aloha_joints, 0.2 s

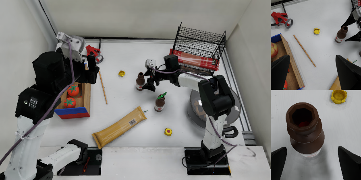R joints 22 115 70 6 -51 -34, 401 -12 72, 16 90 -41, 99 -16 2, 82. L joints -21 58 92 -54 -2 0, 254 218 406, 89 -31 -34, -32 -95 1, 74. Camera -155 46 951, 49 -1 -87, 0 -100 1
[-0.364, 1.006, 1.608, -0.944, -0.036, -0.005, 0.85, 0.391, 2.006, 1.219, 0.102, -0.886, -0.598, 0.93]

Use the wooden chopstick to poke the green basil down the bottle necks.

[-0.364, 1.006, 1.608, -0.944, -0.036, -0.005, 0.86, 0.374, 1.943, 1.199, 0.039, -0.902, -0.631, 0.94]
